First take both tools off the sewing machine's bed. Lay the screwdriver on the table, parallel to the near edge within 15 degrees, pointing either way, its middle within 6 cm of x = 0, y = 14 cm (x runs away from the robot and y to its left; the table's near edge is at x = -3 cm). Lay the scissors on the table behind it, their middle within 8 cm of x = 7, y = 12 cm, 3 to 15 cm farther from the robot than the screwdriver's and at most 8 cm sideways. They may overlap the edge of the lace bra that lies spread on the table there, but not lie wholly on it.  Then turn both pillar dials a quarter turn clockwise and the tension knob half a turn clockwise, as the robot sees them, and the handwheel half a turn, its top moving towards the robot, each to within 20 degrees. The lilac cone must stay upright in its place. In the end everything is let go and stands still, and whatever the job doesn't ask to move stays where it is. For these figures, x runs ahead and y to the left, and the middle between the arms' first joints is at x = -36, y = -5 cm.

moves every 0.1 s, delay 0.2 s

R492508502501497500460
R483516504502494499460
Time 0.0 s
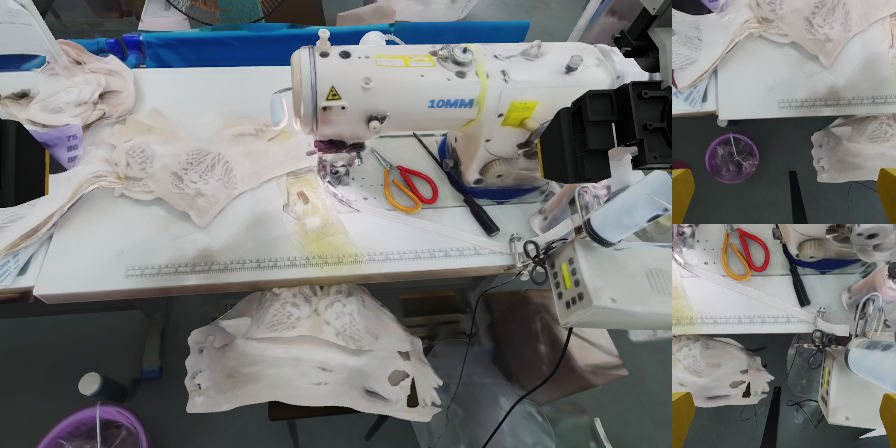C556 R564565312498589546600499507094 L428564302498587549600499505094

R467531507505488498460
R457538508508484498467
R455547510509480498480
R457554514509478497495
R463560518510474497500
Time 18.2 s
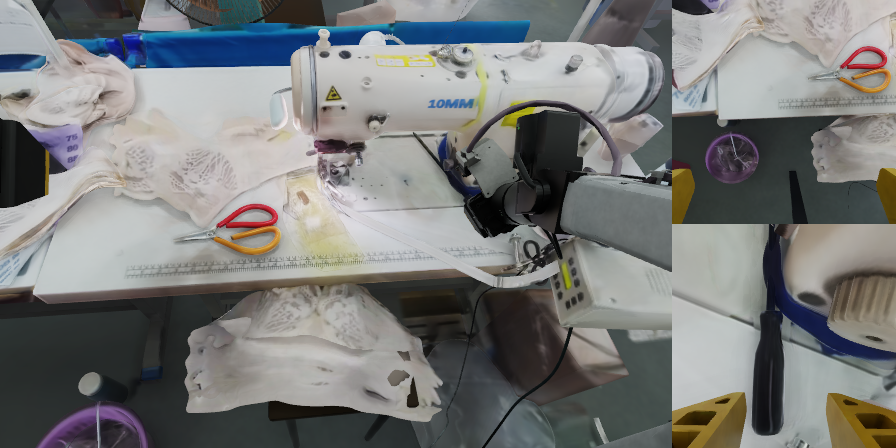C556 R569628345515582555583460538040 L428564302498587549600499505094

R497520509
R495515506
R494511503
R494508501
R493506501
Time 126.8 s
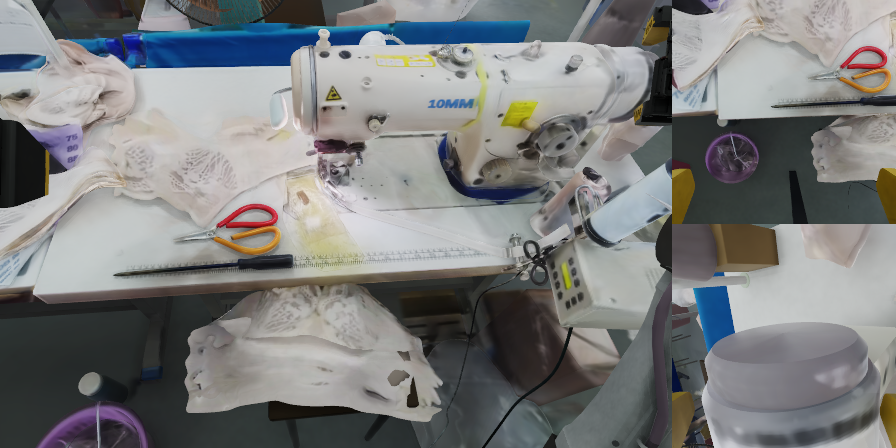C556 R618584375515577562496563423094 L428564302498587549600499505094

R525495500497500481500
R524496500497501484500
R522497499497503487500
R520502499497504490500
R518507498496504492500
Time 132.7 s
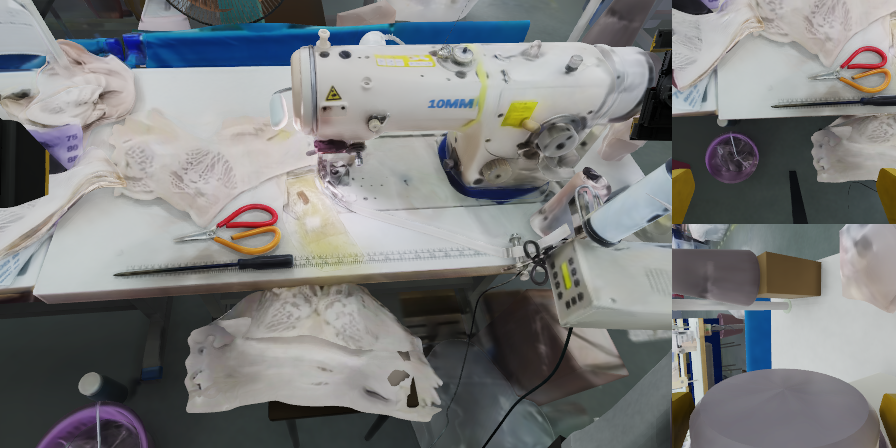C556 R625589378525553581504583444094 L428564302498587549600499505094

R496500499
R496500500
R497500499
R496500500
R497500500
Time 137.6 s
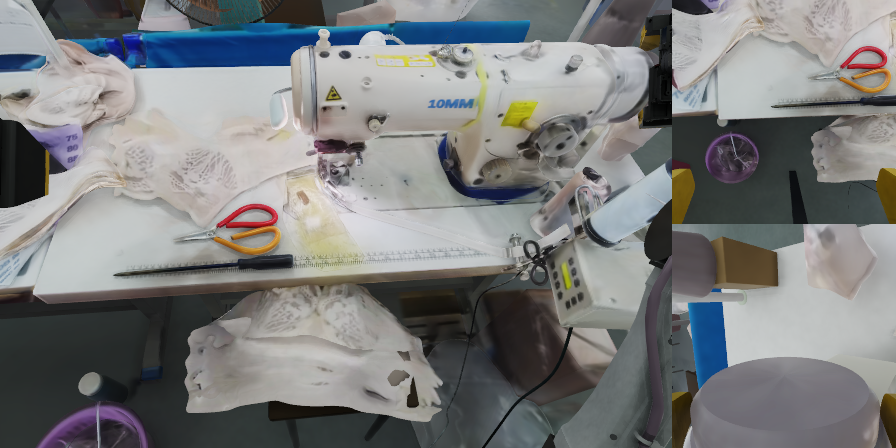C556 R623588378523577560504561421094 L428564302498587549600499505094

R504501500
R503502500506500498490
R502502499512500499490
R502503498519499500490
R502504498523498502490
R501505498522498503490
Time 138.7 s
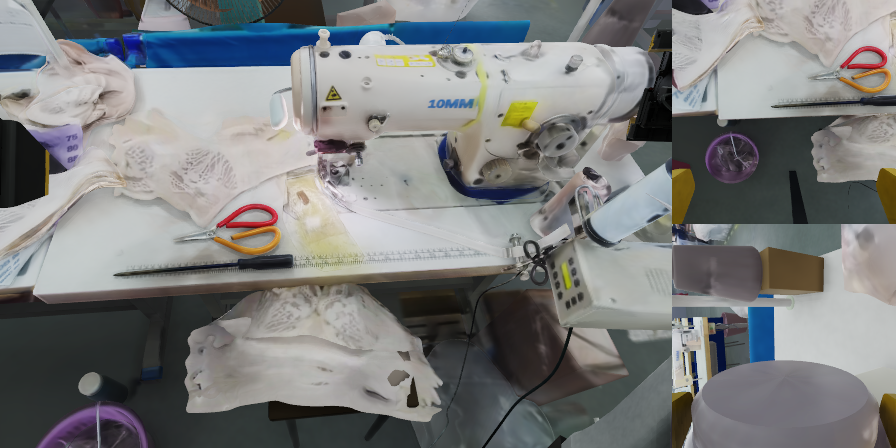C556 R623589377525553581503583445094 L428564302498587549600499505094

R502502501502499502490
R501502501502499502490
R502502501502499502490
R502502501502499502490
R502502501502499502490
R502502501502499502490
R502502501502499502490
R502502501502499502490
R502502501502499502490
R500498494502499502514
R498494488502499502500
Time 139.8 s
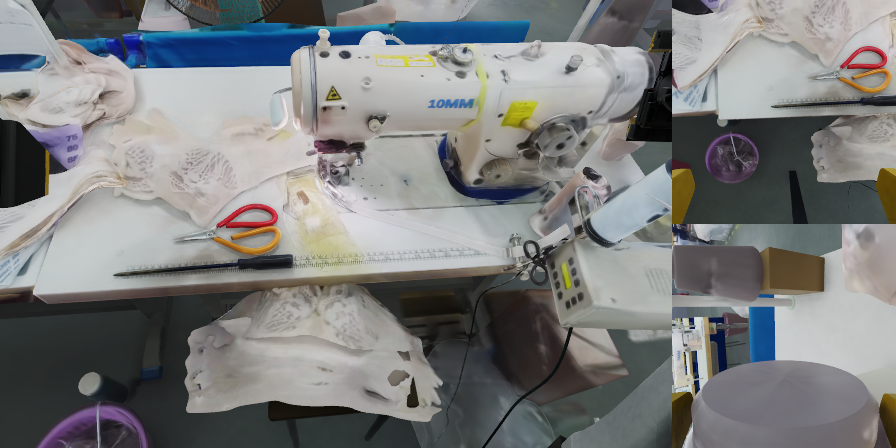C556 R623589377525552581503584445094 L428564302498587549600499505094

R499490487492499501500
R500485485481499501500
R503482490476500499500
R508483500476500496500
R508490502484501495500
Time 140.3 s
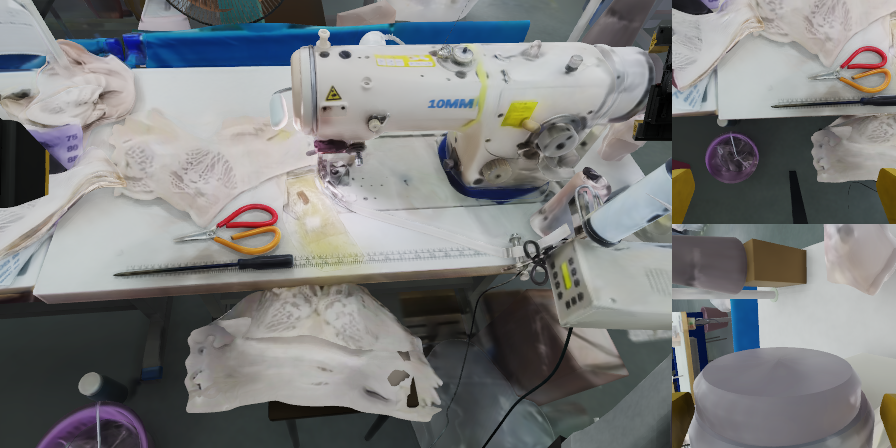C556 R622586374522564574503575434094 L428564302498587549600499505094

R508493502493502495500
R507497496497503498500
R506499496498503500500
R505503497499503501500
R504506498499503501500
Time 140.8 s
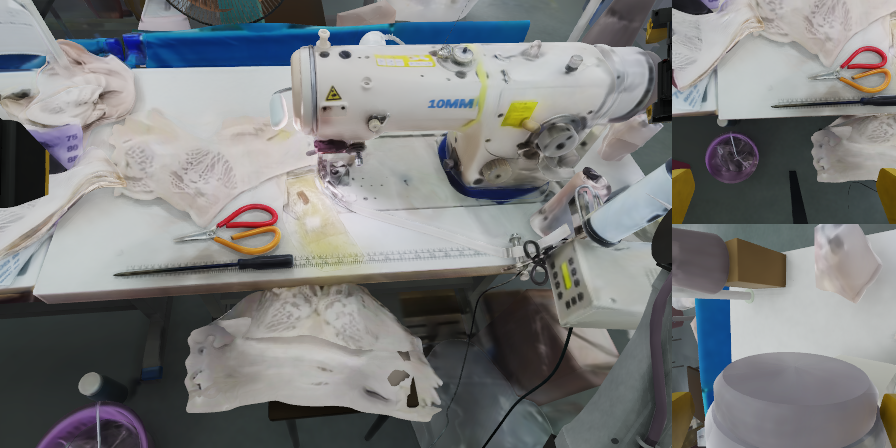C556 R623584377523575562508562422094 L428564302498587549600499505094

R503508499499503502500
R503510501499503502500
R503512502499503502500
R503514504499503502500
R502512503499502503500
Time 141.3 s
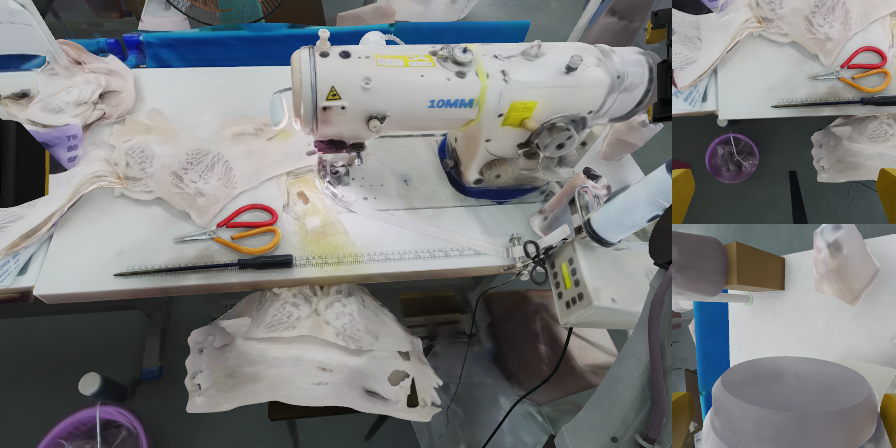C556 R624585377525575561509561422094 L428564302498587549600499505094

R498510501499501504500
R496503499500501504500
R497497497501501504500
R497496497501501504500
R497496497501501504500
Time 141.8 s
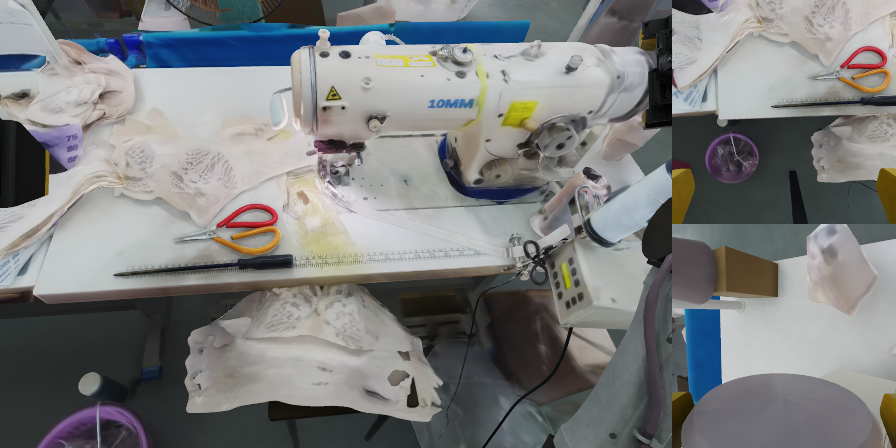C556 R625589379527576560509560420094 L428564302498587549600499505094

R497495497501501504500
R498495497501501504500
R498496498501501503500
R500497499
R500498500
hold
R500498500
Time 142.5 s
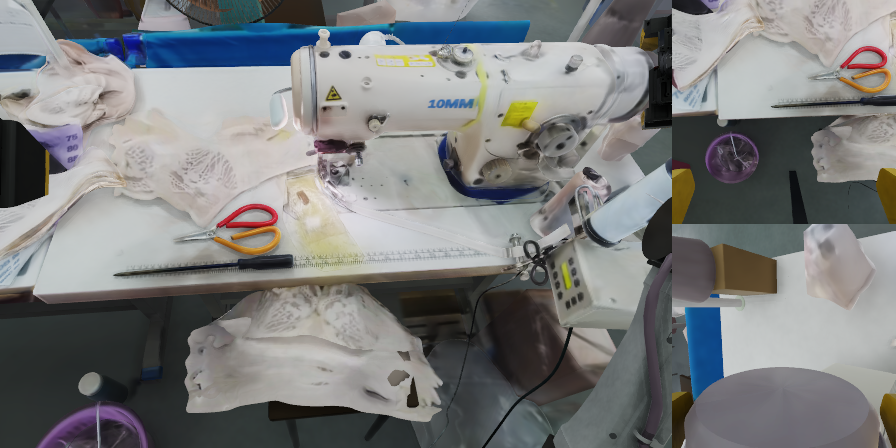C556 R625589378525576559506560420094 L428564302498587549600499505094

R500498500
hold
R500498500
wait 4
R500498500501500499481
R500498500501500499481
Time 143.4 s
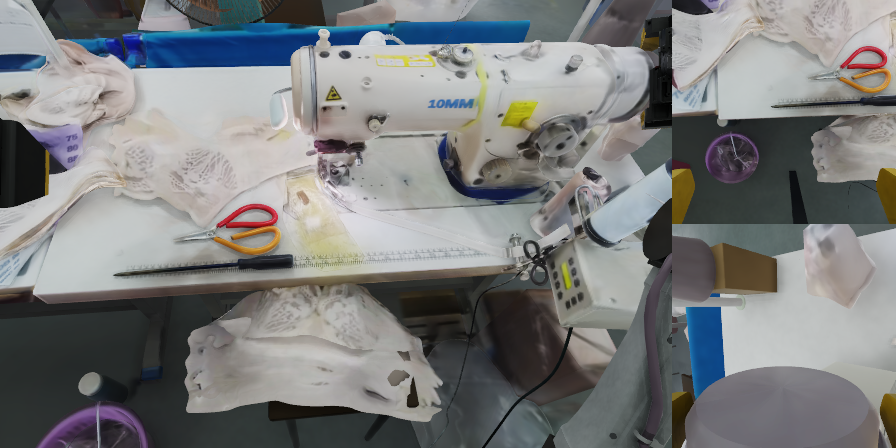C556 R624589378525576560505560420094 L428564302498587549600499505094

R500499500500500500482
R500499500500500500482
R500499500501500499482
R499499499507500500490
R498500498512500501490
R497502497519500502490
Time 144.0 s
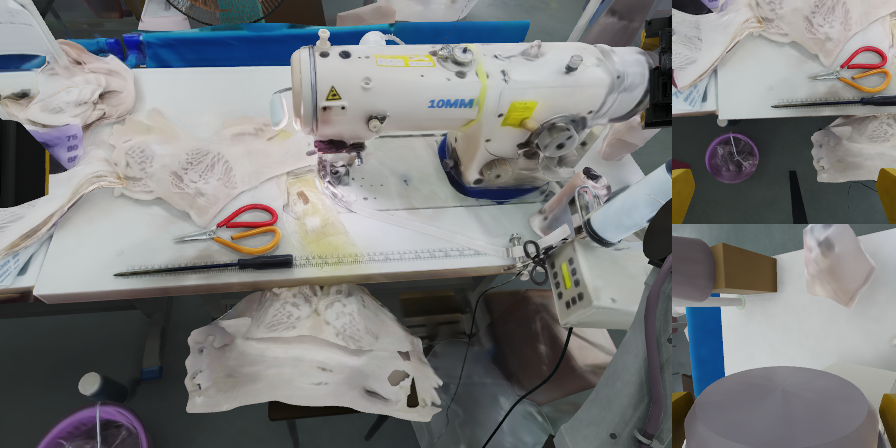C556 R624589378525575561505562422094 L428564302498587549600499505094

R498502497523500502490
R497502497520499503490
R497502498516499503490
R498501499509499502490
R498501499504499501490
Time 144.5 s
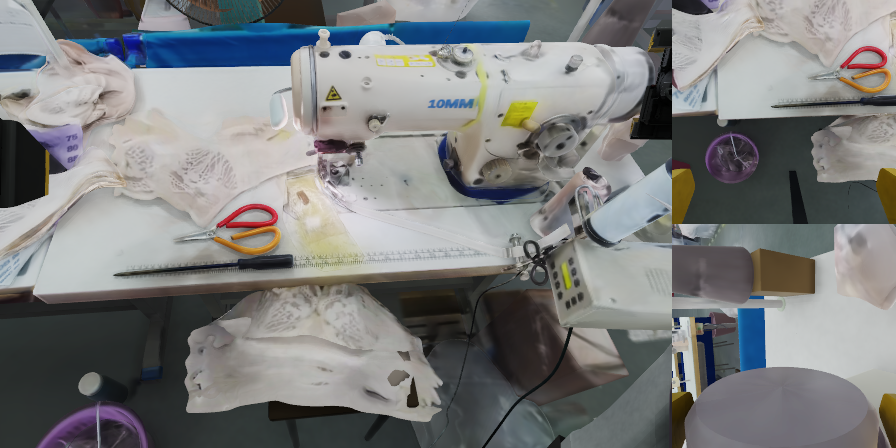C556 R625589378524556579504581442094 L428564302498587549600499505094

R498500499
R498500499
R498500499
R498500499
R498500499
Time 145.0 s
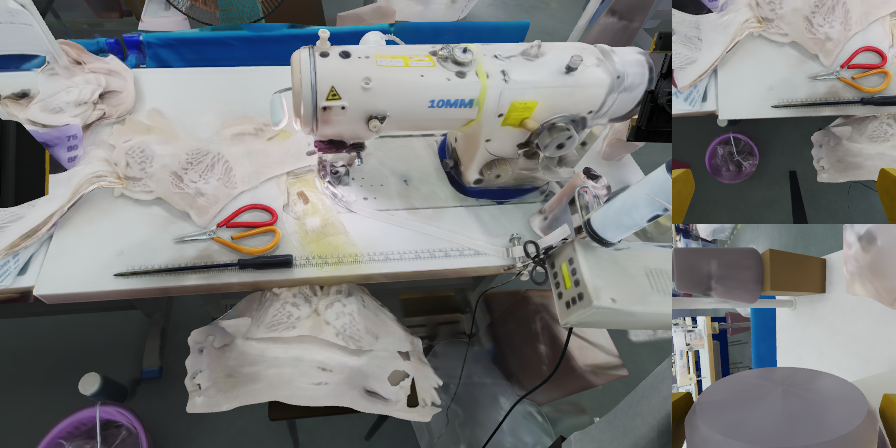C556 R625590378524551582503584446094 L428564302498587549600499505094

R498500500
R498500500
hold
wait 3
R497496493500500501514
R495492486
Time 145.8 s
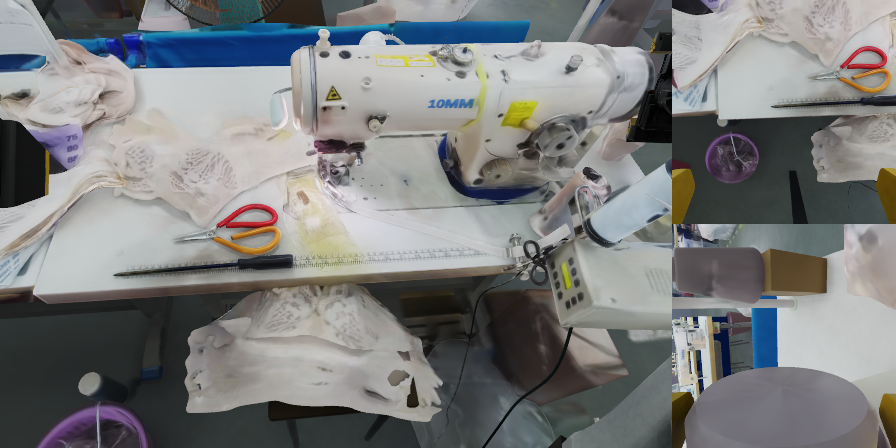C556 R625590378524551583503585447094 L428564302498587549600499505094

R496487485490500500500
R503485488479501498500
R510484497474502494500
R517488508475502489500
R517507510480503489500
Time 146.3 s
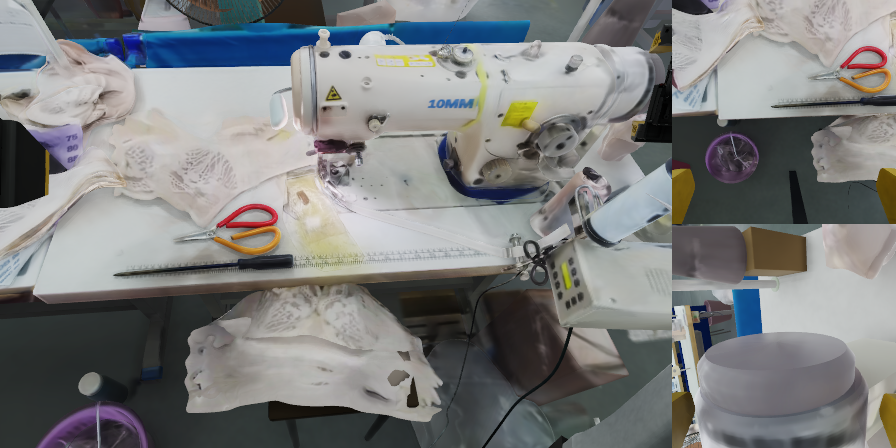C556 R620584372517563576500577436094 L428564302498587549600499505094

R518518508487504490500
R518522504491505492500
R517520502492506493500
R515522503493505494500
R514525504493505495500
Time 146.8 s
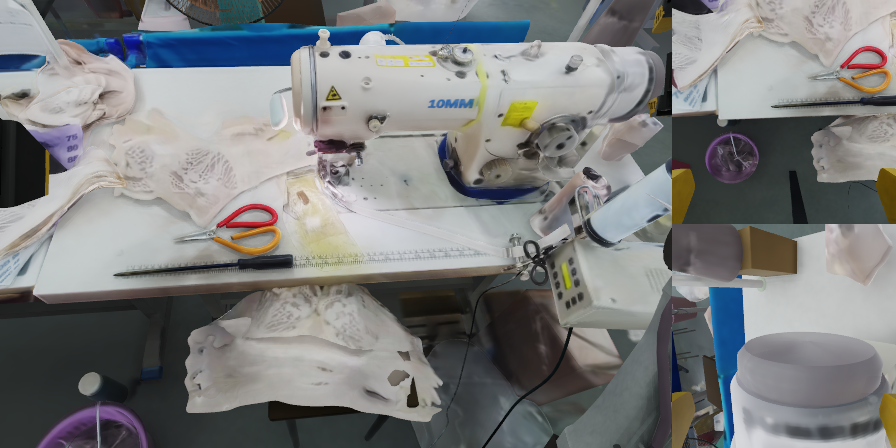C556 R621580376518573566506566425094 L428564302498587549600499505094

R514527506493505495500
R514528507493505495500
R513526507494505496500
R512524507494504496500
R511521506495504496500
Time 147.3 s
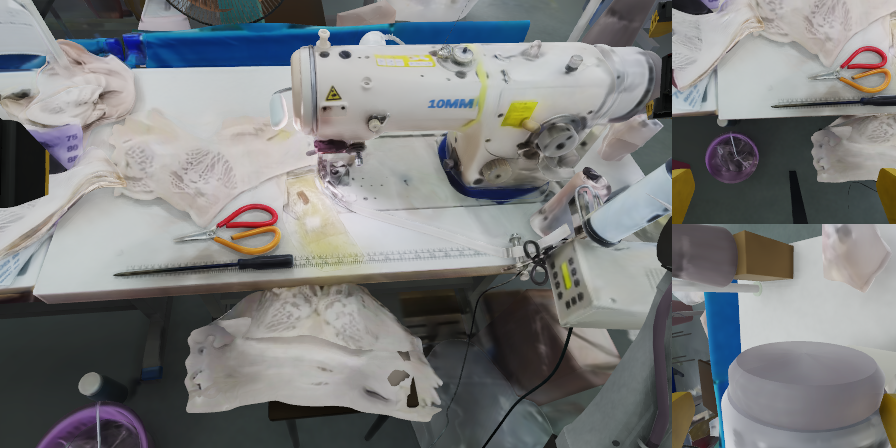C556 R622582377519574565506565424094 L428564302498587549600499505094

R510520505495504496500
R510520505495504496500
R510520505495504496500
R510520505495504496500
R510520505495504496500
R510520505496504496500
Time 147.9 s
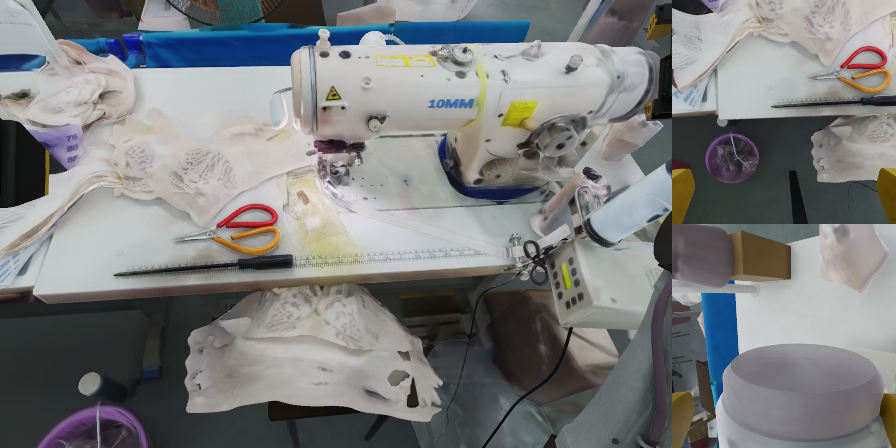C556 R622583377520574564506564423094 L428564302498587549600499505094

R510520505496503497500
R510520504496503497500
R510519504497503497500
R509518504497503498500
R509519504497502498500
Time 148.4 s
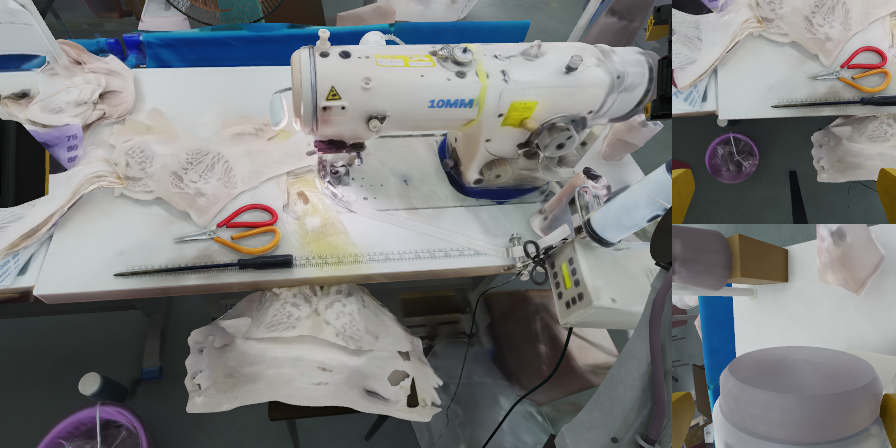C556 R622584377521575563506563423094 L428564302498587549600499505094

R509518504497502498500
R509518504497502498500
R509517504497502498500
R509517504497502498500
R509517504497502498500
R509517504497502498500
R509517504497502498500
R509516504497502498500
R508516504497502498500
R508514504498502498500
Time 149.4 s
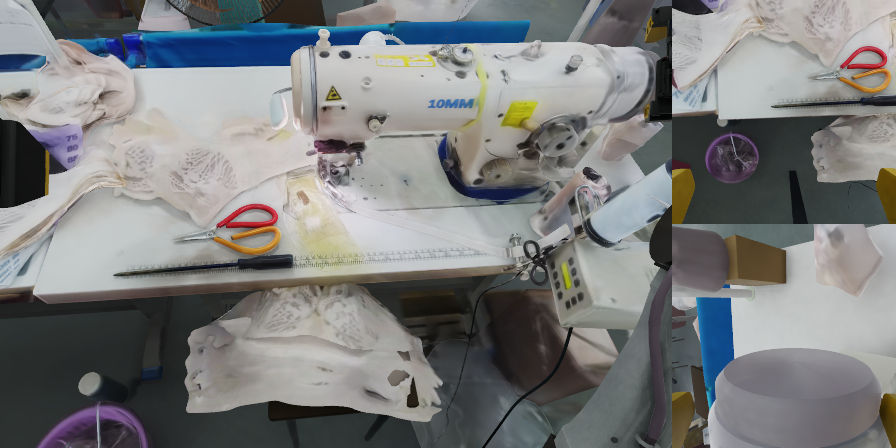C556 R622584377522575562506563422094 L428564302498587549600499505094

R507512504498502498500
R507512503498501498500
R507512504498501498500
R507512504498501498500
R507512504498501498500
R507511504
R507510503
R506509503
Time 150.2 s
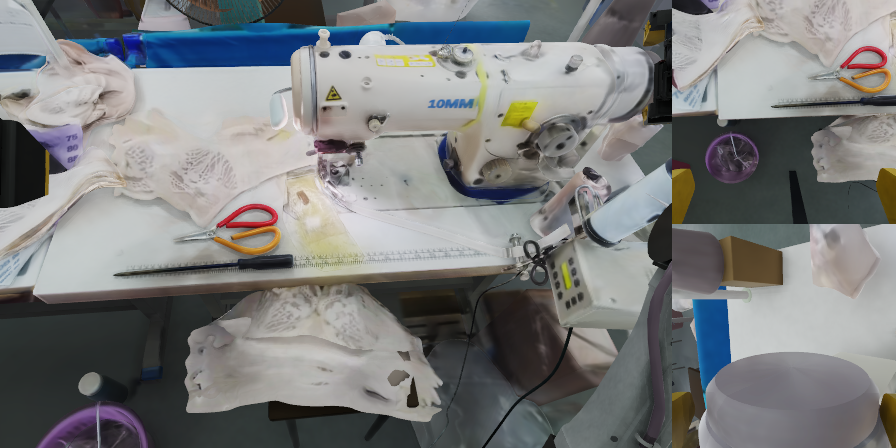C556 R623586377522576561505562422094 L428564302498587549600499505094

R506508503
R506509503
R506508503
R506509503
R506508503
R506509503
R506508503
R506508503
R506508503
R506508503499501498481
R506508503499501498481
R506507504500501498488
R506507504500501498488
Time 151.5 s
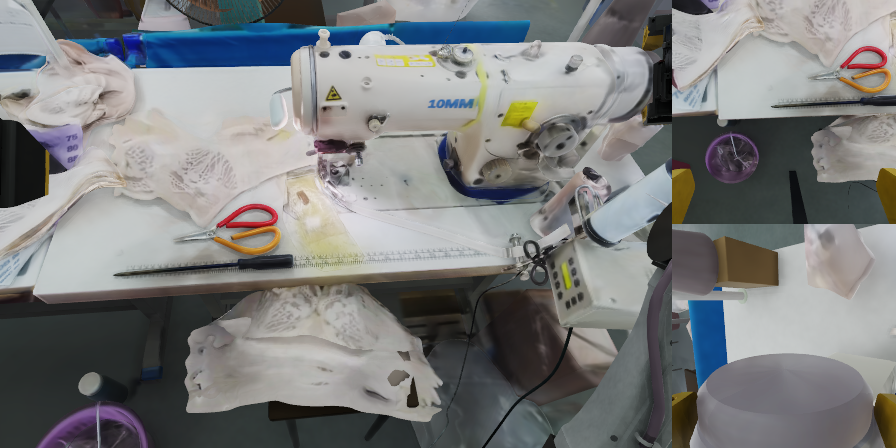C556 R623587377522577560505561421088 L428564302498587549600499505094

R506507504500501498488
R504507504506501498490
R503508503512501499490
R504510502519501501489
R504511503524500503490
R503511504522499504491
R503510505519499504491
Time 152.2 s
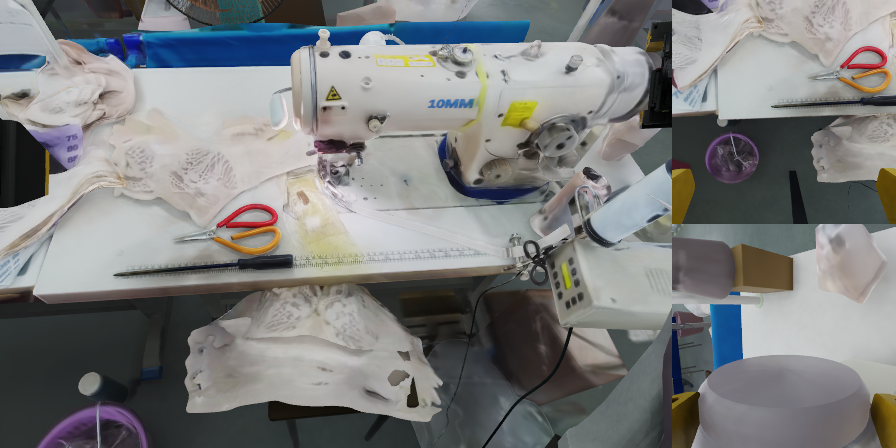C556 R623587376525564573505574433085 L428564302498587549600499505094

R503509506512500503490
R503508507506500502490
R504507508503500501490
R504507508
R504507508
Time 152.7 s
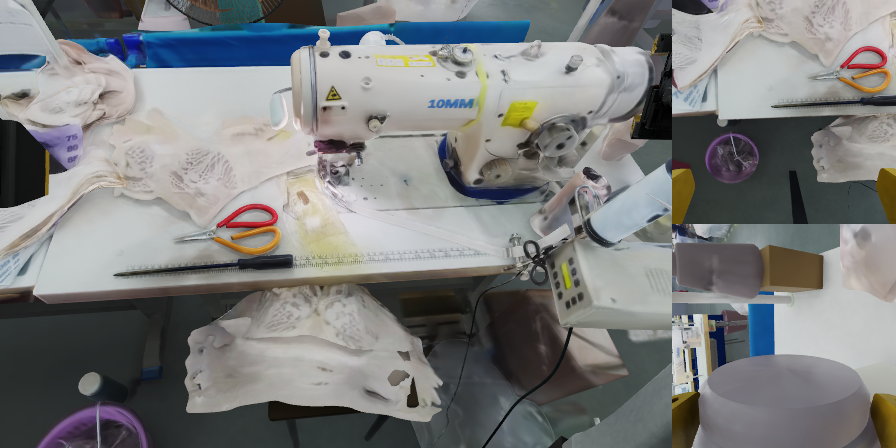C556 R623588375524553581504583445085 L428564302498587549600499505094

R504507508
R504507508
R504507508
R504507508
R504507508
R504507508
R504507508
R504507508
R502503501502500501514
R500499494502500501510
R502495493492500500507
R503491491480501499500
R507482497476501496500
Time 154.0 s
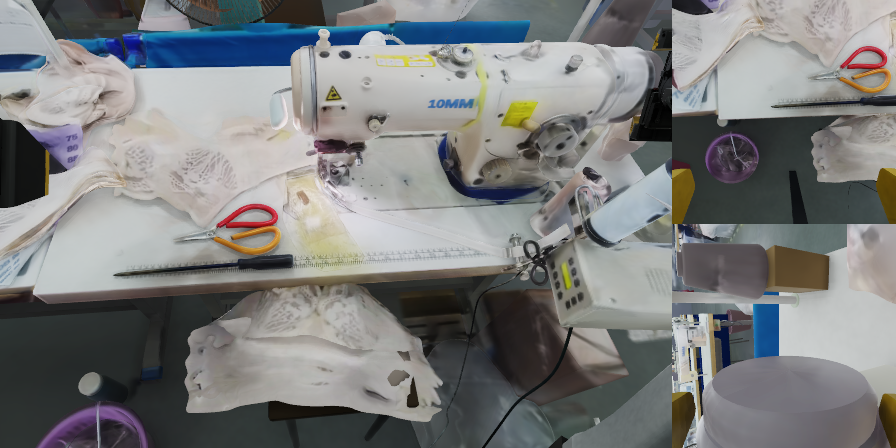C556 R622588375522555581503583444094 L428564302498587549600499505094

R511484504476501492500
R511493504483501492500
R512499503490502492500
R511504499494503494500
R510505499496503495500
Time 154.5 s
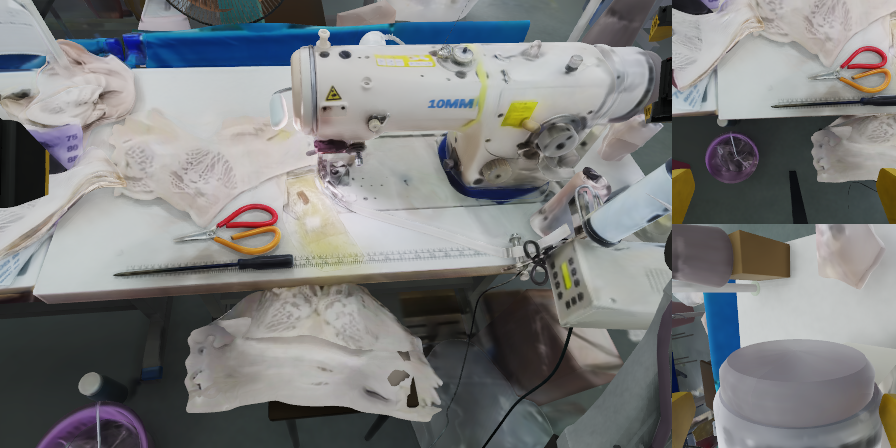C556 R622583376520575564505564423094 L428564302498587549600499505094

R508508499497502496500
R507510501497502497500
R507513501496502497500
R507515503496502497500
R507517504496502498500
